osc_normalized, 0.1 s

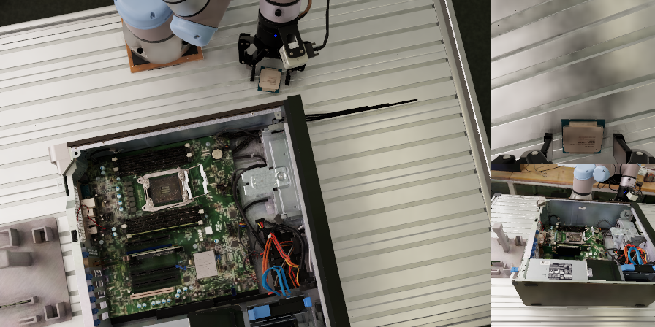R 143 205 17, 46 -16 -87, 33 94 0, 66. Camera 502 85 1335, -14 3 -99, 19 98 0

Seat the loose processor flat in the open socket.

[0.002, 0.002, 0.035, -0.016, 0.037, 0.120, -0.51]
